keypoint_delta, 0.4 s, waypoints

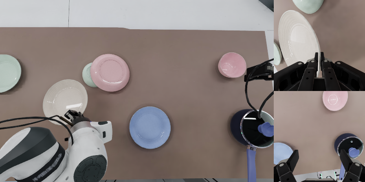R 384 427 105, 4 100 2, 99 -3 -15, 88. L -225 626 1, -40 85 34, 64 53 -56, 8. Camera 755, 2 99 17, 100 -2 0

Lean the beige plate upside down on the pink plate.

L497404536571523437573548426
